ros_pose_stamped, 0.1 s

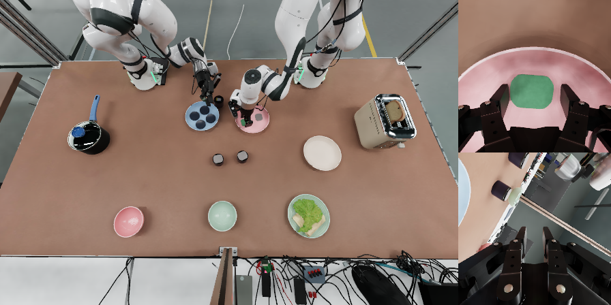R 270 -87 164, 97 25 -4, -10 52 85, 26. L 298 103 12, 2 -3 -100, -95 -33 -1, 62. Camera 822 24 940, -33 -1 -94, 0 100 -1
right_pose: {position: {x: 0.2701, y: -0.0871, z: 0.1639}, orientation: {x: 0.269, y: 0.670, z: 0.410, w: 0.558}}
right_gripper: {position: 0.0263}
left_pose: {position: {x: 0.2978, y: 0.1032, z: 0.0122}, orientation: {x: 0.814, y: -0.580, z: 0.016, w: 0.004}}
left_gripper: {position: 0.0621}

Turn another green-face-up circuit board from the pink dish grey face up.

right_pose: {position: {x: 0.2769, y: -0.0819, z: 0.1607}, orientation: {x: 0.069, y: 0.717, z: 0.222, w: 0.657}}
right_gripper: {position: 0.0257}
left_pose: {position: {x: 0.3016, y: 0.1013, z: 0.0105}, orientation: {x: 0.815, y: -0.579, z: 0.028, w: 0.007}}
left_gripper: {position: 0.0619}
